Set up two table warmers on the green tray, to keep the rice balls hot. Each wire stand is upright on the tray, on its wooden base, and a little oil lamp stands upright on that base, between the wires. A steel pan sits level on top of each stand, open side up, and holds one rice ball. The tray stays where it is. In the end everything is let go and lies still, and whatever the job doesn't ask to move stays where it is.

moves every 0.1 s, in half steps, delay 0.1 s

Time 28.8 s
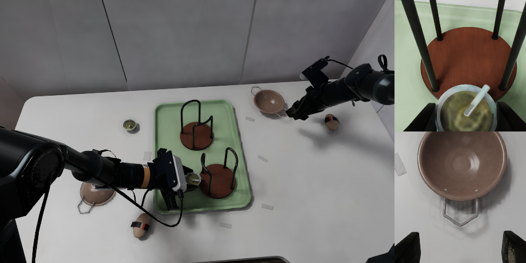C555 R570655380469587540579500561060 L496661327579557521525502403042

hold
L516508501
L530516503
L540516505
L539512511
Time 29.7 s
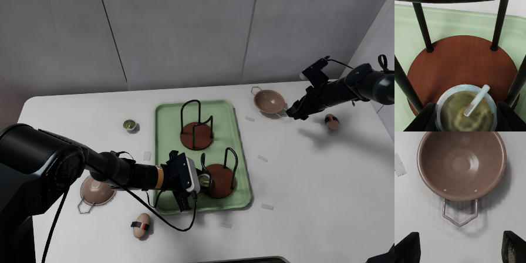C555 R570655380469587540579500561060 L503665327579557520524501403042

L500502504500498498514
L498504502500498500505
hold
hold
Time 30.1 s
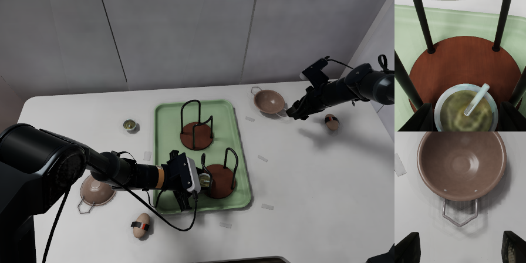C555 R570655380469587540579500561060 L503665327579558520524501403047

hold
hold
L476488498502500498500
L454478494
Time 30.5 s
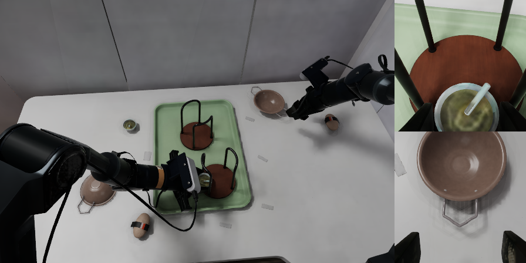C555 R570655380469587540579500561060 L503666327579558521525501403046

L439482485
L436486478500502498500
L463494481
L493498489
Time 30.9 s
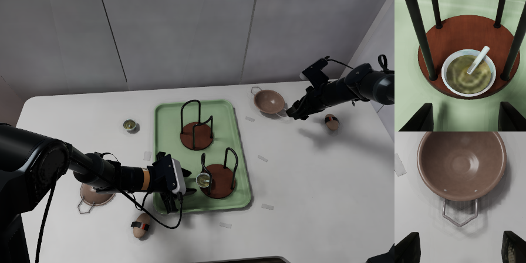C555 R570655380469587540579500561060 L493665326578558522526500404046

L512498497502504498473
L520498500500504498473
L516498501500502496486
L510498503
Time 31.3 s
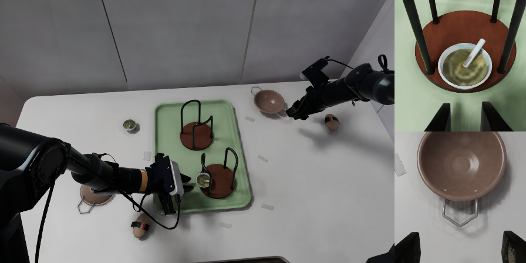C555 R570655380469587540579500561060 L494665325579558521525501403020

L506496501
L506494501
L506494501
L506494501
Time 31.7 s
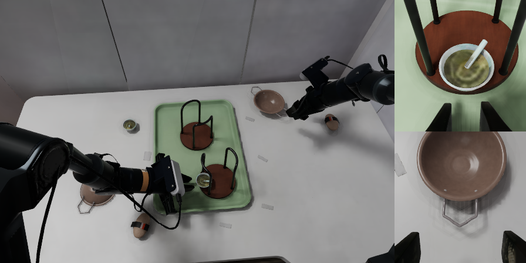C555 R570655380469587540579500561060 L494666326579558521526501403020

L506494501
L504496500
hold
hold
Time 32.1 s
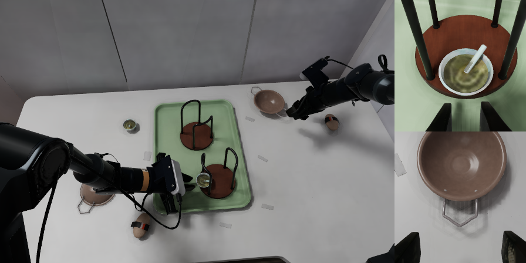C555 R570655380469587540579500561060 L495665326579557521525501403020

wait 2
L512500501
L522498504
L530498507
L531500511
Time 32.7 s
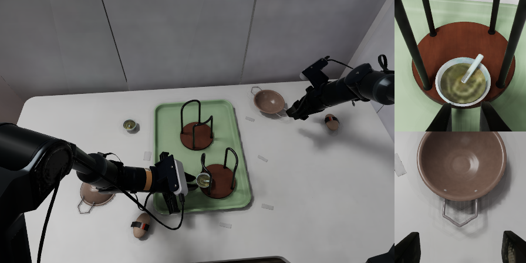C555 R570655380469587540579500561060 L498664326581556520523502403020

L529504512
L527506512498496504500
L527506512498496504500
L527506512498496504500
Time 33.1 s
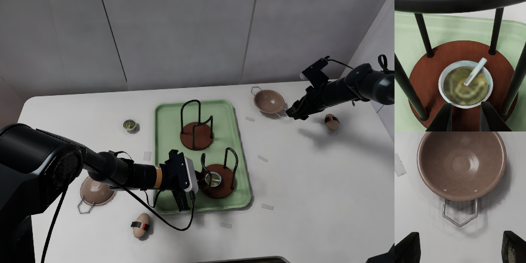C555 R570655380469587540579500561060 L504663327581555520523502403020

L515508509498496504500
L505508506498494504500
L498508506498494504500
L496506506498496504500
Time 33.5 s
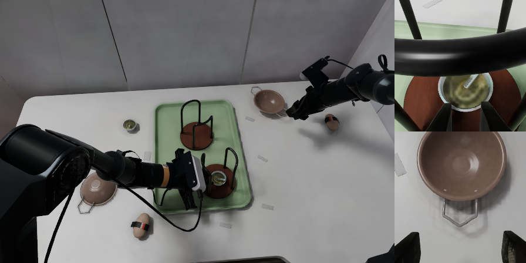C555 R570655380469587540579500561060 L507664328581556520523502403020

L494506505498496504500
L494506503
L494506503
L496504502
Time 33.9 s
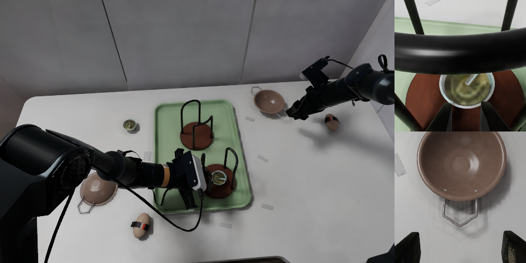C555 R570655380469587540579500561060 L507664328580557521524502403020

hold
hold
hold
L470482497502500500500
L442466495506500499500
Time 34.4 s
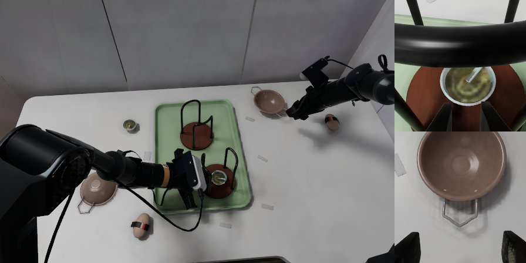C555 R570655380469587540579500561060 L506664328579557521525501403020

L399466506504486498506
L374470519504476496506
L360476544504460494520
L358474562505450492518
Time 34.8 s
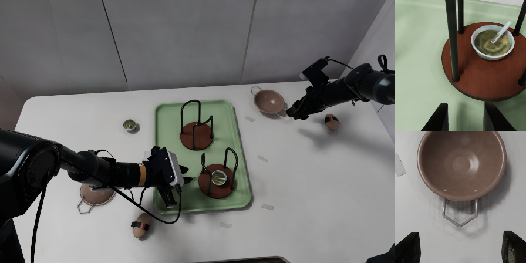C555 R570655380469587540579500561060 L486661332575557532539501408033

L359472574507444493525
L359470582509440493518
L358468584509438493517
L358466586509438493510
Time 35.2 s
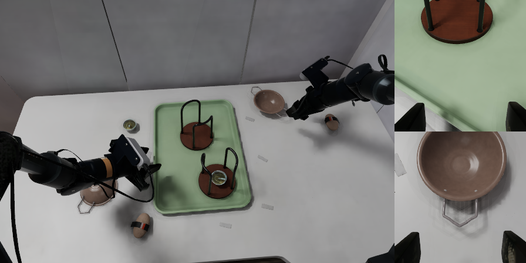C555 R570655380469587540579500561060 L461658346561555558568501427063

L371470583509442493500
L378472584508446495500
L417488577506460497500
L452508568504474496500
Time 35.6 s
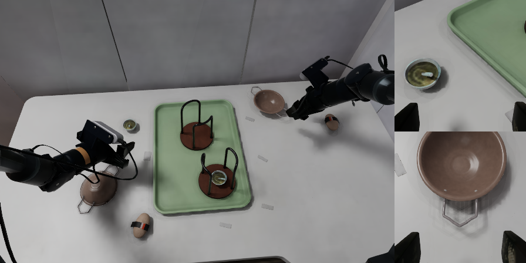C555 R570655380469587540579500561060 L443655357543551574586501449067

L479514540502486498500
L494508520
L501500506
L504498504
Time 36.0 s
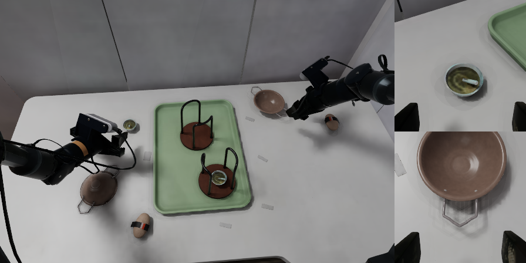C555 R570655380469587540579500561060 L438657364536550578591499458067

L504498502
L504498502
L504498502
hold
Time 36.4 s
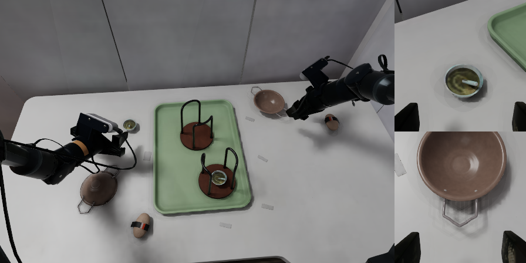C555 R570655380469587540579500561060 L439657364537550578591500457067

hold
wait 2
L508516519
L517532538
L522542552
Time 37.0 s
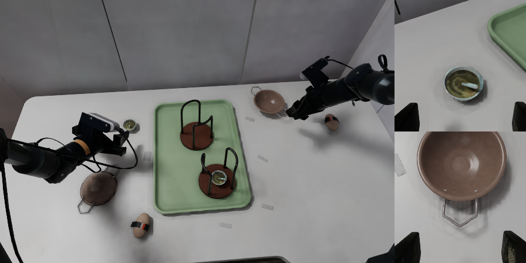C555 R570655380469587540579500561060 L439658366537550578590501457067

L524546554
L520540548
L517536540
L510522521
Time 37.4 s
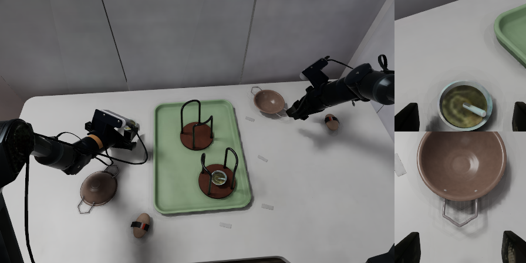C555 R570655380469587540579500561060 L443666374537550579590501457067

L503510508
L500502502500500500462
L498500502500500500462
L498500500500500500477
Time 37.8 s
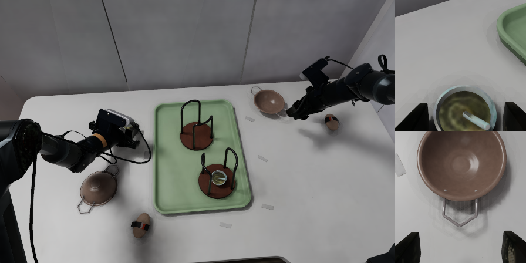C555 R570655380469587540579500561060 L445668376537550579590501457042

L498500500500500500489
L498500500500500500489
L498500500500500500489
L502460500502502500490
L508418501506504501490
L551428470502522500490
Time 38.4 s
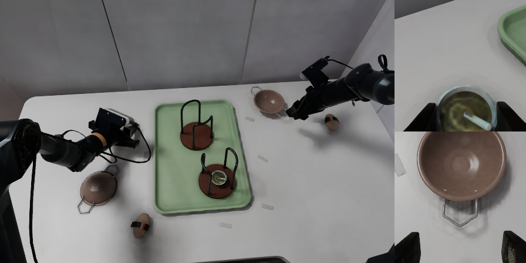C555 R570655380469587540579500561060 L444663377537549579590502457042

L594458438498540500490
L632494413494556501490
L647506402494564501490
L642500414498560498490
